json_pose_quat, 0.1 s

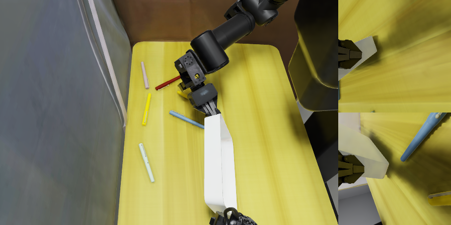R 222 16 94, -47 67 -57, -86 -50 13, 0. L 243 315 103, -3 -45 -89, 93 -35 14, 0. Camera 384 476 854, -1 -55 -84, -100 3 0
{"right": {"position": [0.222, 0.016, 0.094], "rotation": [0.182, -0.752, 0.467, 0.428], "gripper": 0.000}, "left": {"position": [0.243, 0.315, 0.103], "rotation": [0.181, 0.808, 0.542, -0.142], "gripper": 0.000}}

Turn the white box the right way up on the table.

{"right": {"position": [0.249, 0.016, 0.089], "rotation": [0.187, -0.766, 0.467, 0.401]}, "left": {"position": [0.267, 0.307, 0.096], "rotation": [0.188, 0.809, 0.538, -0.146]}}
